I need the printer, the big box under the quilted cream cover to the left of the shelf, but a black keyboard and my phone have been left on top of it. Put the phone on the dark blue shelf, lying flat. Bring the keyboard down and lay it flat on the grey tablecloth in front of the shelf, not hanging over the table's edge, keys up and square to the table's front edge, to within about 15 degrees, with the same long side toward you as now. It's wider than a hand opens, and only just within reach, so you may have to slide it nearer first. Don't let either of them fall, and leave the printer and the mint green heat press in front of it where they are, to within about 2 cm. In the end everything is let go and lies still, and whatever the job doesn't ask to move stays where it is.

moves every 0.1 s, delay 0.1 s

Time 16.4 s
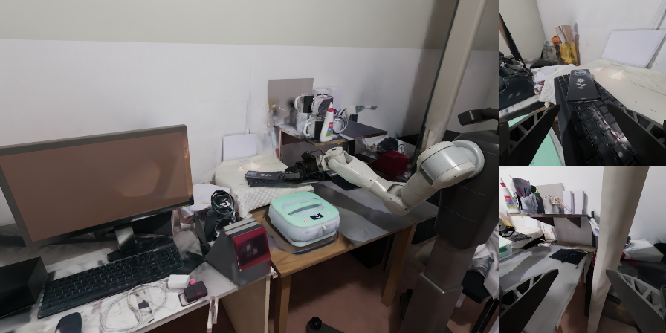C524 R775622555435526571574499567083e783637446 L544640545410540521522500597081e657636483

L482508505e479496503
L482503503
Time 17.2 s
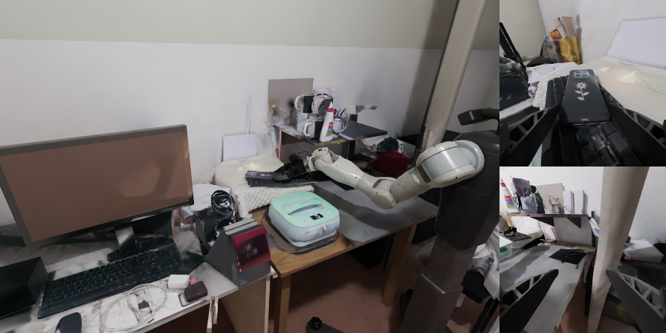C524 R775622555435526571574499567083e783637446 L531643548411541519521500598081e646633486

L498501500
hold
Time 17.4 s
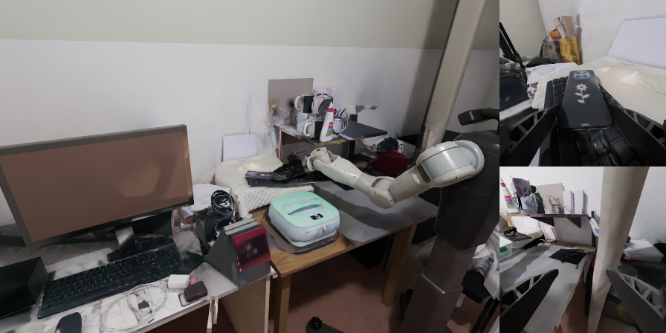C524 R775622555435526571574499567083e783637446 L530643548411541519521500598081e645632486

hold
L499501500500500500460
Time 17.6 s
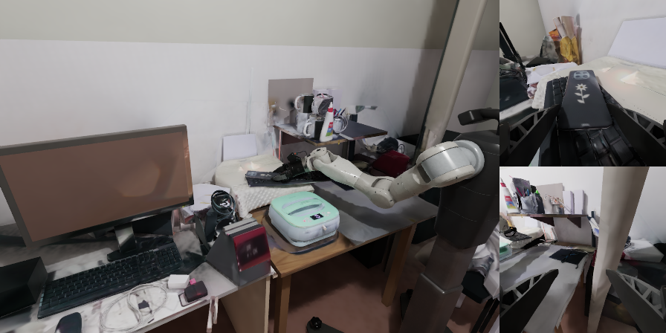C524 R775622555435526571574499567083e783637446 L530643548411541519521500598081e645632486

L499501500500500500460
L500501500500500500460
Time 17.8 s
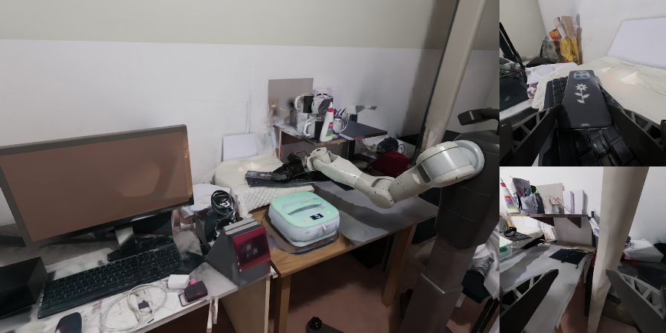C524 R775622555435526571574499567083e783637446 L530643548411541519521500598076e645632486

L500500500500500500460
L500500500500500500460
